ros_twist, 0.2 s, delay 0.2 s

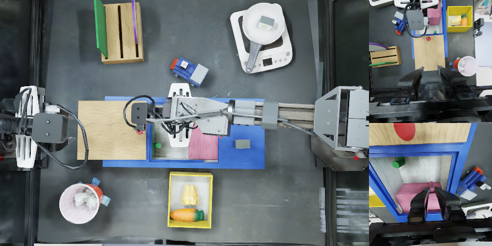R 41 -6 77, 0 -1 -100, 100 -1 0, 13. L 7 240 225, 0 -48 -88, -100 2 -1, 35. Camera -17 -1 848, 6 -1 -100, 0 -100 1

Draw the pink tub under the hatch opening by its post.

right_twist: {linear: {x: 0.000, y: 0.079, z: 0.004}, angular: {x: 0.13, y: 0.00, z: 0.00}}
right_gripper: {position: 0.000}
left_twist: {linear: {x: 0.000, y: 0.000, z: 0.001}, angular: {x: -0.02, y: -0.01, z: 0.00}}
left_gripper: {position: 0.034}
